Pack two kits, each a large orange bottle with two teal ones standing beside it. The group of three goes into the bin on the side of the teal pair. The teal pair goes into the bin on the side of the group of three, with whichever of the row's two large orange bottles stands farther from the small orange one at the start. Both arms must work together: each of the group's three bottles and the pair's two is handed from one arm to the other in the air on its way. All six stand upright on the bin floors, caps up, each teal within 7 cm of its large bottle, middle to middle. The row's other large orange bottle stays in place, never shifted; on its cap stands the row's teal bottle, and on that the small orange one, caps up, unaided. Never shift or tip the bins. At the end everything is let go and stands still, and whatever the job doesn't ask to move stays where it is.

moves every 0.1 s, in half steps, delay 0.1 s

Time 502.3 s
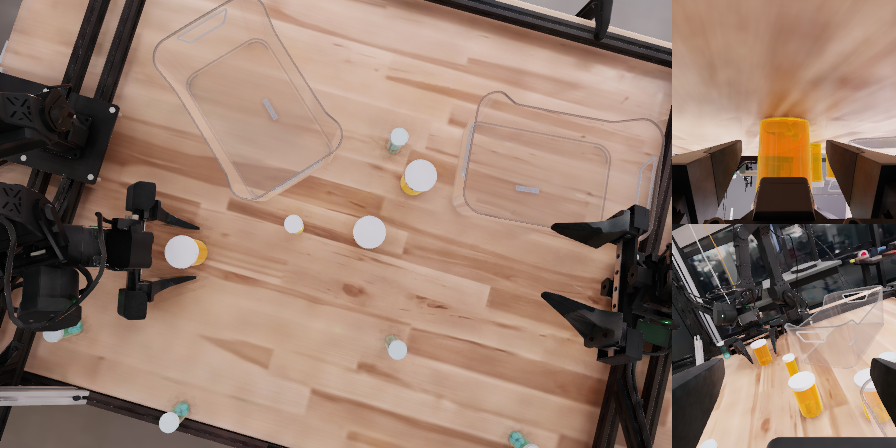C586 R559628254406500534532531589080 L448676254580559495504502600068

hold
hold
hold
R500500500500500500488 L500500500500500500460
R500500500500500500488 L500500500500500500460
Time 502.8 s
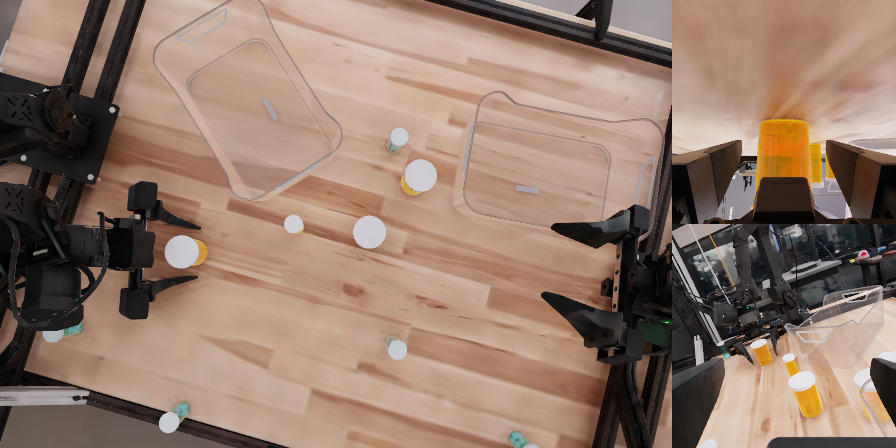C586 R559628254406500534532531589078 L448676254580559495504503600062

R500500500500500500493 L500498500500500500460
L500498500500500500461
R489498499500500494500 L500480500500500500461
R477496498499500488500 L502464499500502500461
R448490494497498474500 L533436499500506500490
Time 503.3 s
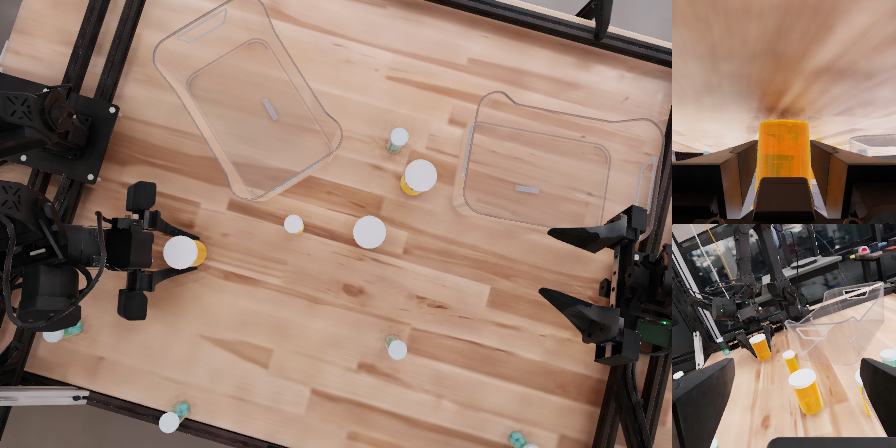C586 R557628253406503534533531589069 L448674254580559495504503600039

R427486492495498462500 L561414495501512498490
R409484488495498452500 L599414491501520496490
R402488490495498445500 L623426486503524497490
R397490490494498441500 L635430485501528498490
R397492490494498441500 L631432484501528498490
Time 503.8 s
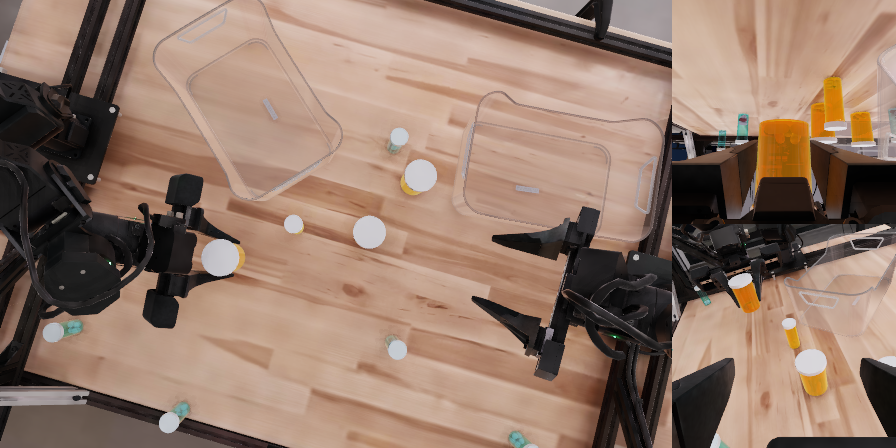C586 R537626251414541532542519589069 L469656252579559484519502598039

R399486487494498441500 L629436486503526497490
R401488489494496441500 L628434482503526497490
R412496492495498452500 L611454487501522498490
R424504495495498460500 L590472489499520498490
R448508498496498472500 L554504493502512499490
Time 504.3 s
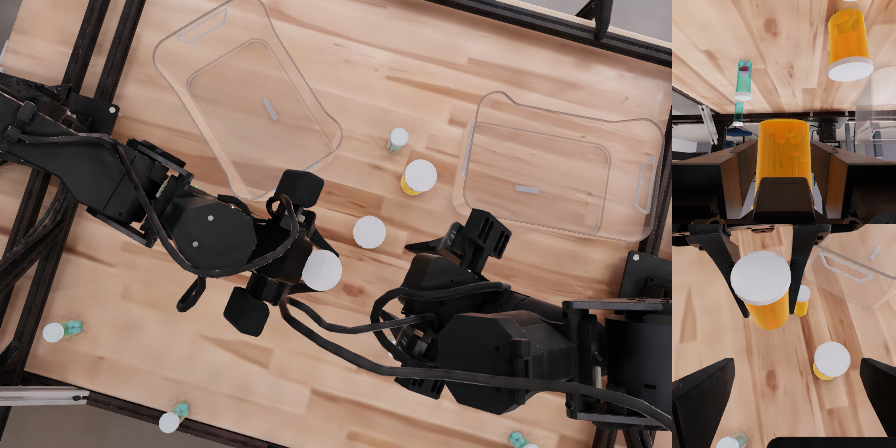C586 R512625249443578527545502589069 L500643247574559467539502592039

R466504499498498484500 L530520498502506499490
R487506499500500494500 L510520497
R496502501 L504508501
hold
hold
